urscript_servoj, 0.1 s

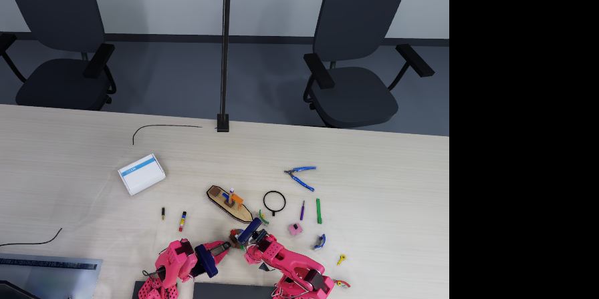R joints -51 -25 56 52 -104, 99 -80 22, 9 10 -99, -56 82 3, 5. L joints 58 25 80 -80 93, 121 14 18, 50 -75 -43, -83 -56 0, 19. Camera -105 24 878, 57 0 -82, 4 -100 3
servoj([-0.8931, -0.4401, 0.9713, 0.9053, -1.8213]) # right
rq_move(244) # right
servoj([1.0051, 0.4415, 1.4004, -1.4038, 1.6152]) # left
rq_move(212) # left

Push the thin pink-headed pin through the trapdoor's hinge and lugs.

servoj([-0.8790, -0.3579, 0.9326, 0.8766, -1.7998]) # right
rq_move(255) # right
servoj([1.0060, 0.3825, 1.4125, -1.3261, 1.6187]) # left
rq_move(255) # left
